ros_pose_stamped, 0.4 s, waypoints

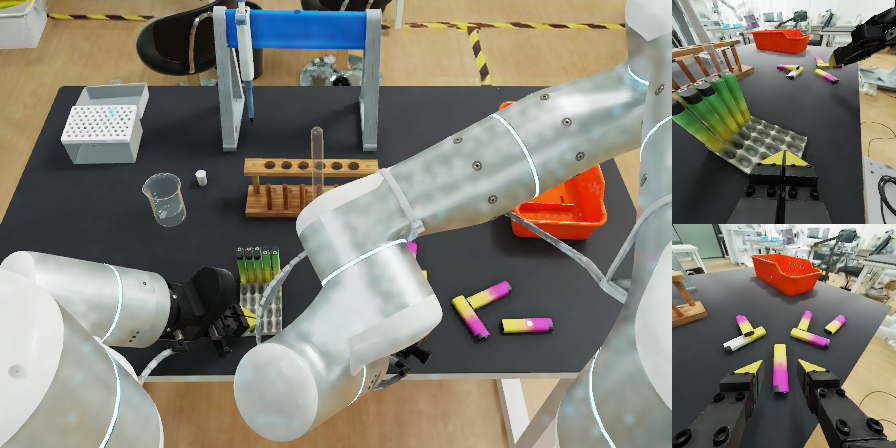R 533 -108 53, 59 -48 -65, -63 -77 -1, 41. L 550 138 20, 31 -64 -71, -90 -43 -1, 0. Camera 66 24 859, 63 -2 -78, -2 -100 1
right_pose: {position: {x: 0.5335, y: -0.1081, z: 0.0527}, orientation: {x: 0.855, y: -0.307, z: 0.394, w: 0.138}}
right_gripper: {position: 0.0414}
left_pose: {position: {x: 0.5497, y: 0.1382, z: 0.0204}, orientation: {x: 0.778, y: -0.497, z: 0.327, w: 0.201}}
left_gripper: {position: 0.0000}

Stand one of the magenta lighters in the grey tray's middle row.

right_pose: {position: {x: 0.5445, y: -0.1184, z: 0.0165}, orientation: {x: 0.855, y: -0.305, z: 0.396, w: 0.138}}
right_gripper: {position: 0.0304}
left_pose: {position: {x: 0.5497, y: 0.1383, z: 0.0205}, orientation: {x: 0.779, y: -0.496, z: 0.326, w: 0.202}}
